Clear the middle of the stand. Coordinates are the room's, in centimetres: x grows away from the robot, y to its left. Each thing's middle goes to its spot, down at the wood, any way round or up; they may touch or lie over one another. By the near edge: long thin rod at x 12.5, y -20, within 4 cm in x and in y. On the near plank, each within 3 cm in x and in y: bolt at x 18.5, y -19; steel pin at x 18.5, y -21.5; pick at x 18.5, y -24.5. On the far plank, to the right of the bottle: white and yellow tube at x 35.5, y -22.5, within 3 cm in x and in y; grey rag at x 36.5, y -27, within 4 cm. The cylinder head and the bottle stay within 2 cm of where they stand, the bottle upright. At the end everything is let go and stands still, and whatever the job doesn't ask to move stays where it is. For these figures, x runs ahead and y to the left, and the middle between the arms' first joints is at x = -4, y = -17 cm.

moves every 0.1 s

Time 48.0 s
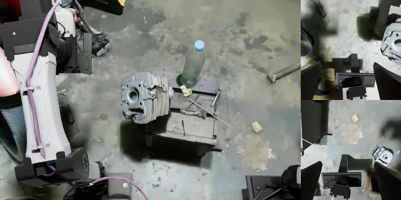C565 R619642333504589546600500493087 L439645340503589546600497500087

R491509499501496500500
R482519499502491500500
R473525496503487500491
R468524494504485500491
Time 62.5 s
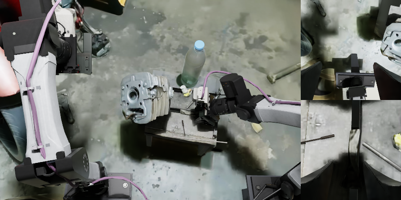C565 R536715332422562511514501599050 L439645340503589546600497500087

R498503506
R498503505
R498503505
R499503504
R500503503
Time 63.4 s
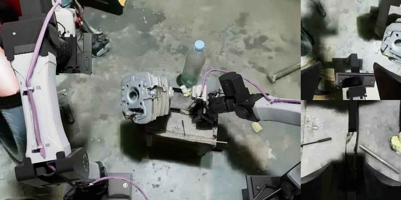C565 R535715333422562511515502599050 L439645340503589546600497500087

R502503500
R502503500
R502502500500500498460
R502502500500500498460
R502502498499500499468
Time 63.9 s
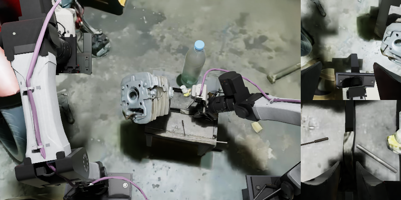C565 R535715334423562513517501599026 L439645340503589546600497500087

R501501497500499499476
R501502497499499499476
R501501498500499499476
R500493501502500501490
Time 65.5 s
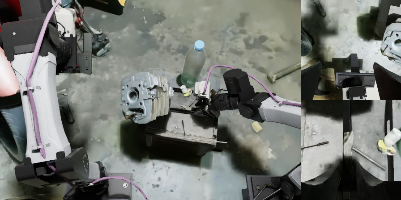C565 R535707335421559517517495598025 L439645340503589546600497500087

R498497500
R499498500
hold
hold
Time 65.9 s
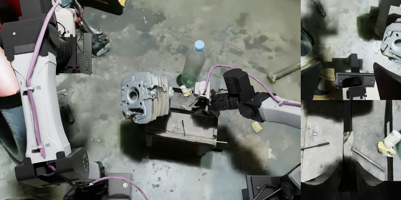C565 R535707335420558516516494599025 L439645340503589546600497500087

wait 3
R508500509
R516499517
R524498526
R525495534502499500490
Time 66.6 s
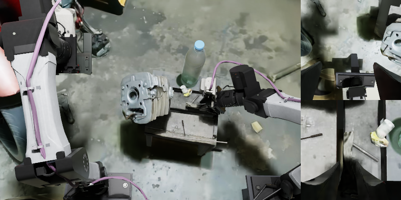C565 R541706340421559517518495598025 L439645340503589546600497500087

R523496535502497500490
R522500535502496499490
R522500536502496499490
R521499537502496500490
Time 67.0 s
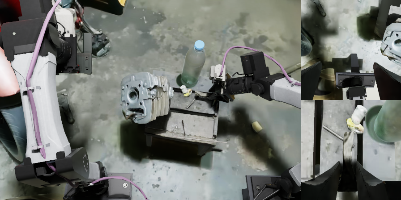C565 R549705349422560517517495598025 L439645340503589546600497500087

R520499539503496500490
R519500541503496500490
R518502540502496500490
R511503528502497500490
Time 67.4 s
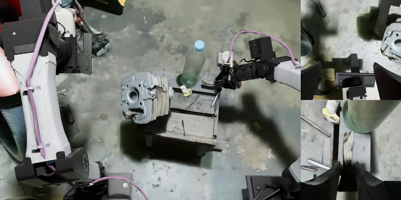C565 R557704362422561517516493598025 L439645340503589546600497500087

R506511523500497500490
R502517519496497500490
R502521520495498499490
R503519516496499499490
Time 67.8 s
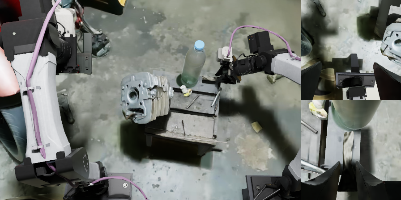C565 R558707368422562514513495599025 L439645340503589546600497500087

R500517511496499500490
R498516507496500500490
R497517504495500500490
R497517502495500500490
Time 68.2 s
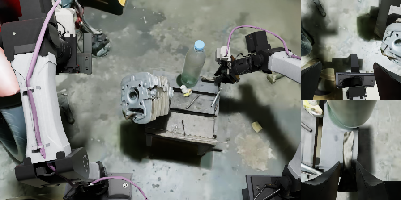C565 R558710369423562512513496599025 L439645340503589546600497500087

R496516503495500500490
R496516503495501500490
R496516503495501500490
R497513503495501500490
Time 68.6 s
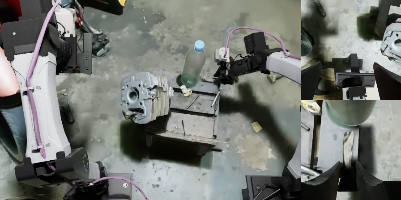C565 R558713370423563511513498599025 L439645340503589546600497500087

R497511503495501500490
R496509503496501500490
R497509501496501500490
R497509500496501500490
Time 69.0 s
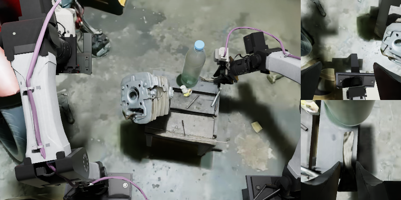C565 R558713370423563511513498599025 L439645340503589546600497500087

R497509500496501500490
R497507500496501500516
R498504500498500500516
R498501500499500500514
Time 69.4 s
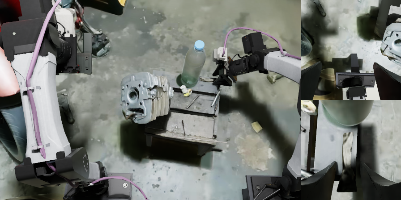C565 R557715371423563510514501599040 L439645340503589546600497500087

hold
hold
hold
hold
R500490502502500500500
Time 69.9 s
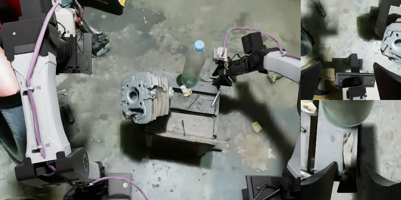C565 R557715371423563510514501599040 L439645340503589546600497500087

R499479504505500501500
R499469507509500501500
R499459508511500502500
R493459504512506503500
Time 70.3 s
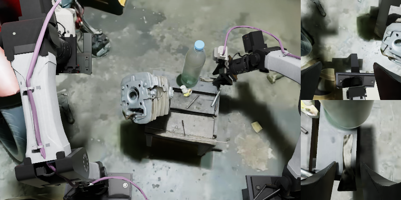C565 R557711372422561513514497599040 L439645340503589546600497500087

R488466499511513505500
R485479484504519505500
R487493474496524506500
R489498474494527506505
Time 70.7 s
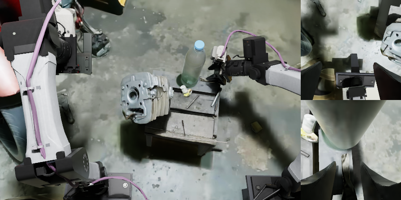C565 R550704371420553530526485596040 L439645340503589546600497500087

R490497477494530506505
R491496480495531506500
R492495482497532507500
R495496484498533507500
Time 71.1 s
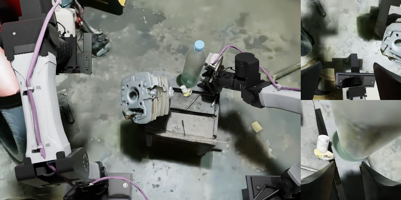C565 R541703363426546550551489586044 L439645340503589546600497500087

R497496486498534507500
R498495488499534507505
R499493489500535507505
R500491491502536507500
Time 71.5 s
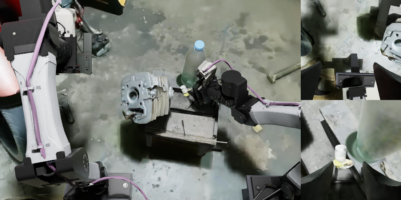C565 R534703356436543563568494573049 L439645340503589546600497500087

R501490492503536508500
R505490495504536508500
R510493497504537508500
R508502504503534507500
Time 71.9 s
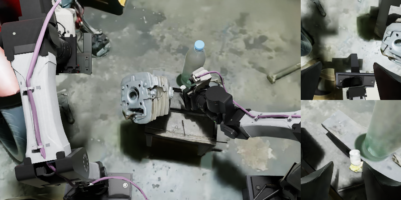C565 R526701351454536581587500550049 L439645340503589546600497500087

R506509510503530505500
R506505514503523504500
R506497518504517504500
R506493519505512504500
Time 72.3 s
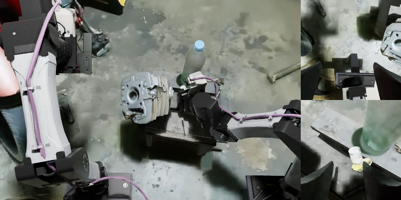C565 R525706353468536588594501534049 L439645340503589546600497500087

R505496518504508503500
R507499516503507501500
R506498515503506501500
R506496516503505501500
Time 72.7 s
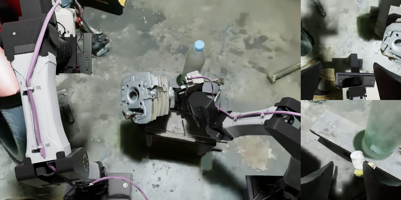C565 R523708355469535588594502533049 L439645340503589546600497500087

R507496516503505501500
R507497516503505501500
R506496513503504501500
R507495510503504501500
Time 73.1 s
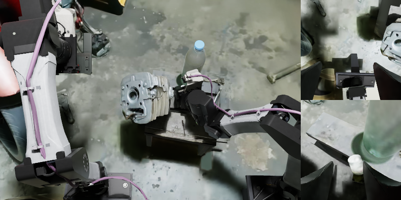C565 R523709357470534589595502532049 L439645340503589546600497500087

R507493508503504501500
R507493508503504501500
R507493508502504500500
R507493508502504500500
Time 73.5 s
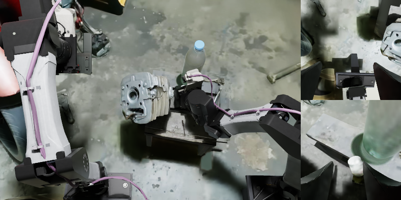C565 R523709358470534589595503531049 L439645340503589546600497500087

R507494507502503500500
R506496504502503500500
R504496502
R503498500
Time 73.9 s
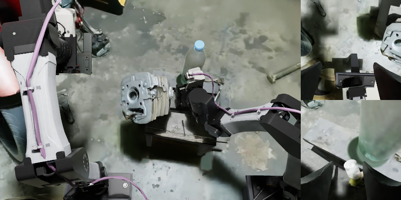C565 R524708359472532590596503529049 L439645340503589546600497500087

R502499500
hold
hold
hold
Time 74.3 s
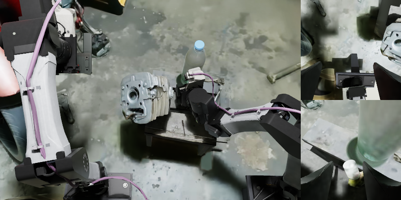C565 R525708359473532591596502528049 L439645340503589546600497500087

R501506499499500498500
R502514498498500497500
R502513498498500497500
R501513498498500497500
R501511498498500498460
R501510498498500498460
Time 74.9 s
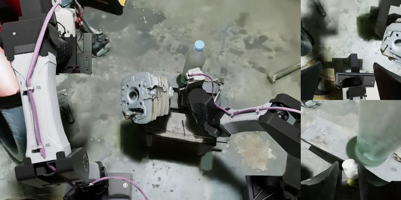C565 R525709359473533591596501528024 L439645340503589546600497500087

R500509498498500498470
R500510498498500499485
R500509498498500499485
R500509499498500499485
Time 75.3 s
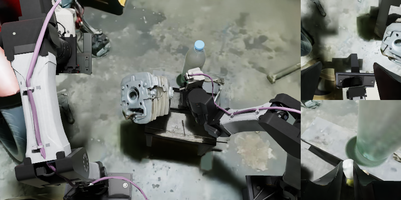C565 R525709360474532591596501528016 L439645340503589546600497500087

R500509498
R501508498
R501508497
R500508497
R501502495
R502495493
R503488491
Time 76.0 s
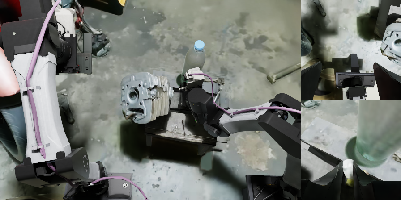C565 R525709360474533591596501527016 L439645340503589546600497500087

R504480489
R502481491
R500482494502500503490
R499481496503500504490
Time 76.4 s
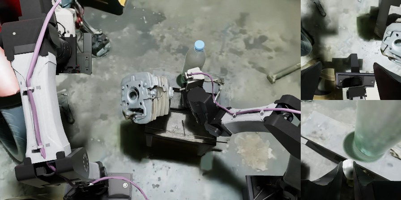C565 R526709358475537589596498527016 L439645340503589546600497500087

R499482496502500504490
R499482496502500504490
R499481496503500504490
R498482498503500504490
R499487500502500503490
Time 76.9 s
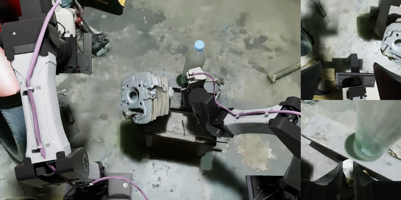C565 R526706357475536590596499528016 L439645340503589546600497500087

R500493500
R500498500
hold
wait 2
R512500500500501500490
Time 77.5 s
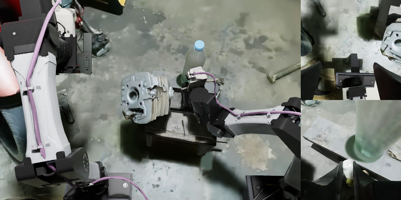C565 R526705357474535590596500528016 L439645340503589546600497500087

R524500500
R536500503500503500490
R542500509500503499490
R541501510500502499490
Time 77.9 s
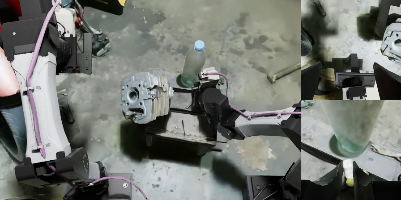C565 R538704357478534592597502522016 L439645340503589546600497500087

R525502506
R517505508499498498490
R514508512499497498490
R516510514499498497490
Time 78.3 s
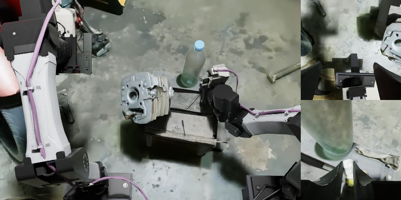C565 R545703361480532593598503520016 L439645340503589546600497500087

R515513512498498496490
R510516507497497496490
R505520504497497496490
R502523503497497496490
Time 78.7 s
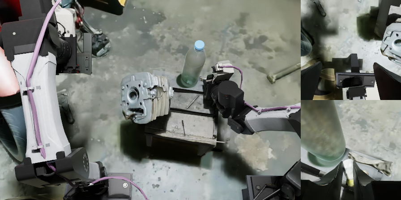C565 R547703364480531593598504520016 L439645340503589546600497500087

R501526502496497495490
R502526502496497495490
R502524503497498496490
R501521503497498496490
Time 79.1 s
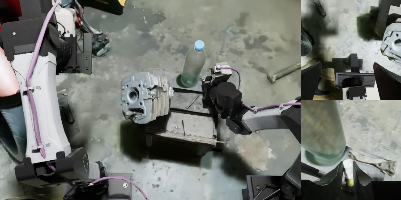C565 R547707364480531593598504520016 L439645340503589546600497500087

R502519502497498496490
R502515502497498496490
R502513503498498496490
R502513502497498496490
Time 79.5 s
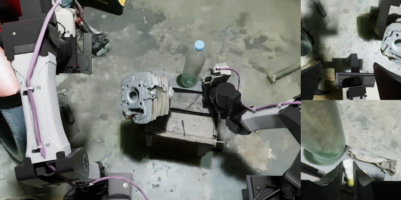C565 R547708364480532593598503521016 L439645340503589546600497500087

R502514502497498496490
R501511502498498497490
R501510502498499498517
R502509501497500498517
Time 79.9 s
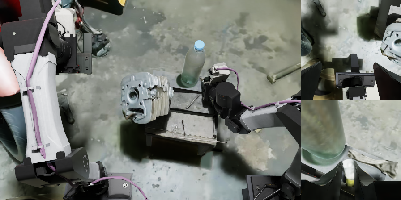C565 R547710365479534592598500522024 L439645340503589546600497500087

R502507500498500499513
R497495501
R497494501
R497495501
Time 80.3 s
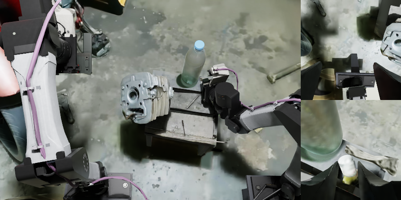C565 R548712365479536591598500522031 L439645340503589546600497500087

R498495501
R498495501
R498496500
R498497500
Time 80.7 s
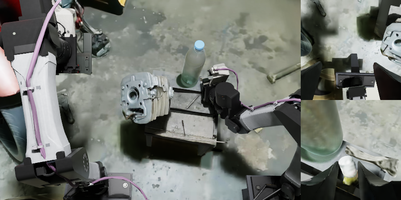C565 R548712365479535591597500522031 L439645340503589546600497500087

R499497501
R499497500
R499498500
R500498500
R500498501
R500498500
R500498500
R500498500
R500498500
R500498500
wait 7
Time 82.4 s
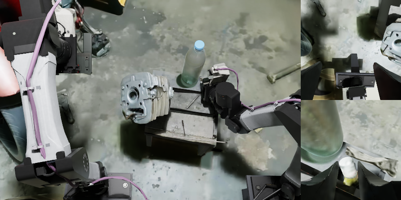C565 R548711365479534592597500522031 L439645340502589546600497500087

hold
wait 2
R499490502502500501500
R498480503504500503500
R500474497504500503500
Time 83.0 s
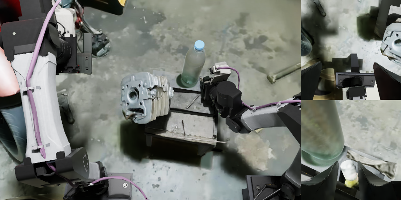C565 R547707366478531593597502522031 L439645340502589546600497500087

R501474490504500503500
R502487487498505503500
R501503484491509504500
R500511485487513506500
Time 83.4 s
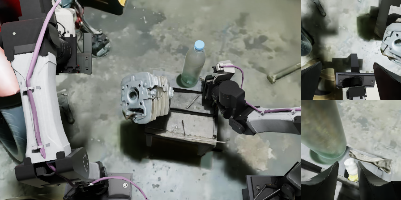C565 R547702362480532592598505520031 L439645340503589546600497500087

R497503491488517510500
R493493496490519513500
R491489498492520515500
R492490497492521515500
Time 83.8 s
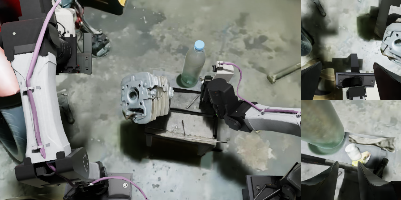C565 R547705357493549587599513500031 L439645340503589546600497500087

R492492496491521514500
R490491497491521515505
R488491498492521515505
R488493498492521515500
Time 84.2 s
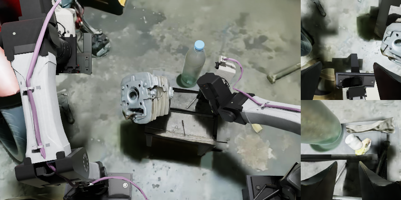C565 R545703354504561579595521478035 L439645340503589546600497500087

R488498497491521514500
R488503497490520513500
R487508496489520512500
R485510495488519512500
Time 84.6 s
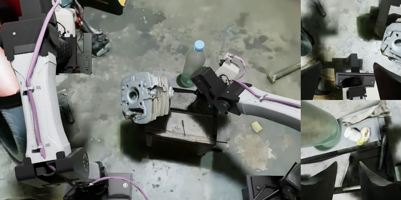C565 R544701352512572569586527457035 L439645340503589546600497500087

R483510495487519513500
R482510495487518513500
R482511495487518513500
R484512495486518512505
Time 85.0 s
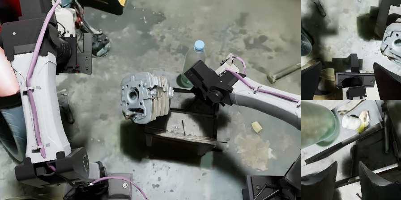C565 R540701350515582556573529438036 L439645340502589546600497500087

R486513495485519511505
R487514496485519511500
R489515497485519511500
R492523496486515507500
